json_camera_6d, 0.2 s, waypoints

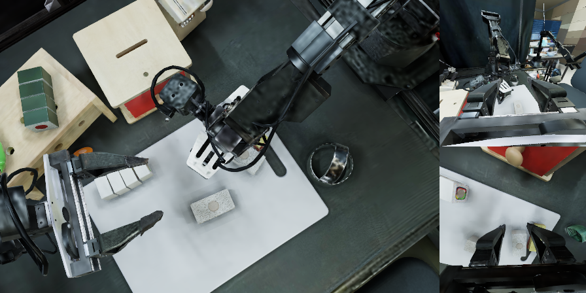R -5 -11 694, -19 7 98, 58 -80 17, 47. L -89 52 483, 95 -30 1, 29 92 -27, 61. Camera 705, -2 -22 -98
{"right": {"position": [-0.005, -0.011, 0.694], "rotation": [-0.793, -0.599, -0.109, 0.579, -0.797, 0.170], "gripper": 0.047}, "left": {"position": [-0.089, 0.052, 0.483], "rotation": [-0.070, -0.264, -0.962, 0.294, 0.916, -0.273], "gripper": 0.061}}

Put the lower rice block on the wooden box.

{"right": {"position": [0.007, -0.008, 0.702], "rotation": [-0.791, -0.602, -0.108, 0.583, -0.795, 0.167], "gripper": 0.047}, "left": {"position": [-0.089, 0.052, 0.483], "rotation": [-0.072, -0.263, -0.962, 0.295, 0.916, -0.273], "gripper": 0.061}}
